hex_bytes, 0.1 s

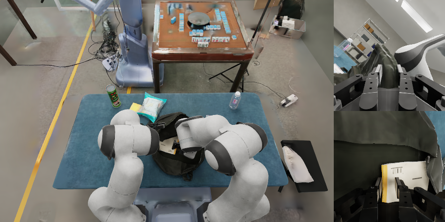R 56 1194 474, -51 85 14, -83 -53 21, 24. L -34 978 528, 97 -22 10, -9 -69 -72, 26. Camera 1226, 0 84 54, 100 0 0

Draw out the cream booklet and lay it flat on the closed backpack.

8017FE805800800800B71800800800800800800FFA
